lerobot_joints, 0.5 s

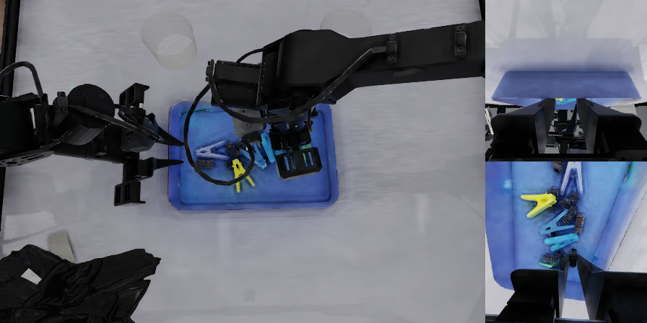R joints -9 126 97 -61 0 -19, 64 -46 37, 0 0 -100, 98 17 0, 12. L joints 11 83 19 24 9 7, 32 129 41, -2 -78 -63, 100 -2 0, 25. Camera -128 27 707, 21 -1 -98, -3 -100 0
{"right_j1.pos": -8.6, "right_j2.pos": 125.8, "right_j3.pos": 97.1, "right_j4.pos": -61.0, "right_j5.pos": 0.3, "right_j6.pos": -18.7, "right_grip.pos": 15, "left_j1.pos": 10.8, "left_j2.pos": 83.0, "left_j3.pos": 18.8, "left_j4.pos": 23.8, "left_j5.pos": 8.8, "left_j6.pos": 7.2, "left_grip.pos": 32}

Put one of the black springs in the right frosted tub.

{"right_j1.pos": -21.8, "right_j2.pos": 114.2, "right_j3.pos": 95.7, "right_j4.pos": -71.2, "right_j5.pos": 0.6, "right_j6.pos": -28.3, "right_grip.pos": 0, "left_j1.pos": 10.8, "left_j2.pos": 83.0, "left_j3.pos": 18.8, "left_j4.pos": 23.8, "left_j5.pos": 8.8, "left_j6.pos": 7.2, "left_grip.pos": 31}
